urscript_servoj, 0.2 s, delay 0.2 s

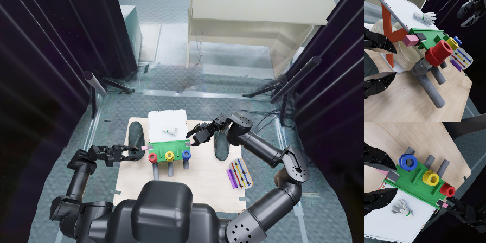R joints -86 -56 90 -107 -18 -1 65, 417 -87 266, -9 51 -85, 72 63 30, 36. L joints -2 44 -6 -77 -1 -53 -67, 366 231 125, 17 -85 -49, -77 20 -60, 38. Camera 58 -46 1233, 44 1 -90, 5 -100 1
servoj([-1.5032, -0.9742, 1.5772, -1.8682, -0.3140, -0.0194, 1.1406]) # right
rq_move(158) # right
servoj([-0.0364, 0.7754, -0.1105, -1.3358, -0.0210, -0.9301, -1.1617]) # left
rq_move(152) # left

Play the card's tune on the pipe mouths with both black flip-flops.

servoj([-1.5083, -0.9769, 1.5978, -1.7532, -0.1645, -0.2418, 1.1679]) # right
rq_move(159) # right
servoj([-0.1565, 0.7771, -0.1425, -1.2806, -0.1504, -1.0025, -1.1766]) # left
rq_move(153) # left
